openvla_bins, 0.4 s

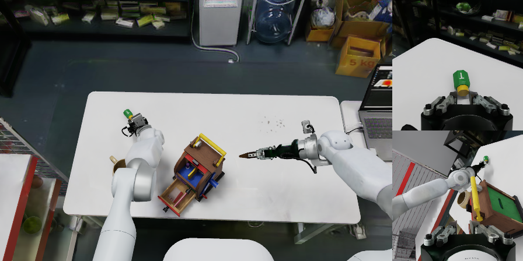R 162 88 1138, -91 14 39, 40 0 92, 24. L -296 -55 1522, -41 -32 85, 85 -48 23, 21. Camera 1338, -2 -46 -89

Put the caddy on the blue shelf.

128 128 128 128 128 128 72 127 124 119 128 128 128 0
